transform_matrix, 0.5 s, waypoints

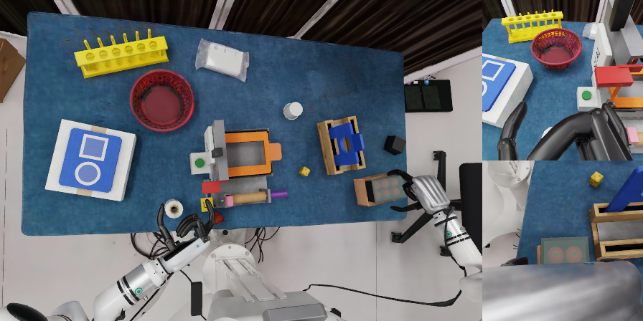R 319 -425 127, -5 53 -85, 99 12 2, 90, tips -16 76 138, -27 153 147, -26 72 85, -38 80 64, -56 81 57. L 291 197 213, 76 8 -64, 10 -99 0, 91, tips 31 77 130, 47 158 138, 41 79 83, 54 82 67, 68 86 54. Camera 348 258 949, 6 -25 -97, 0 -97 25
right matrix: -0.113 0.992 -0.046 0.319 0.842 0.120 0.526 -0.425 0.527 0.021 -0.850 0.127; gripper: 0.090; thumb: -0.016 0.076 0.138; index: -0.027 0.153 0.147; middle: -0.026 0.072 0.085; ring: -0.038 0.080 0.064; little: -0.056 0.081 0.057
left matrix: 0.641 0.102 0.761 0.291 0.064 -0.995 0.079 0.197 0.765 -0.002 -0.644 0.213; gripper: 0.091; thumb: 0.031 0.077 0.130; index: 0.047 0.158 0.138; middle: 0.041 0.079 0.083; ring: 0.054 0.082 0.067; little: 0.068 0.086 0.054

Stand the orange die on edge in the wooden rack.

right matrix: -0.055 0.998 0.005 0.303 0.776 0.039 0.630 -0.349 0.628 0.038 -0.777 0.131; gripper: 0.096; thumb: -0.016 0.077 0.138
left matrix: 0.641 0.102 0.761 0.291 0.065 -0.995 0.079 0.197 0.765 -0.001 -0.644 0.213; gripper: 0.098; index: 0.047 0.157 0.138
